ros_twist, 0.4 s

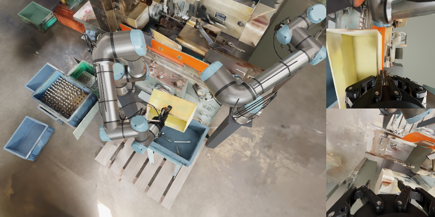R 368 -500 728, 47 -2 -88, 2 100 -1, 88. L -178 41 564, 90 -30 -33, 33 -4 94, 6. Camera -614 -31 1658, 36 9 -93, 24 -97 0

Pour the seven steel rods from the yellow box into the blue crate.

right_twist: {linear: {x: 0.000, y: 0.000, z: 0.000}, angular: {x: 0.00, y: 0.00, z: 0.00}}
right_gripper: {position: 0.088}
left_twist: {linear: {x: -0.150, y: 0.165, z: -0.047}, angular: {x: 0.09, y: 0.88, z: 0.11}}
left_gripper: {position: 0.000}
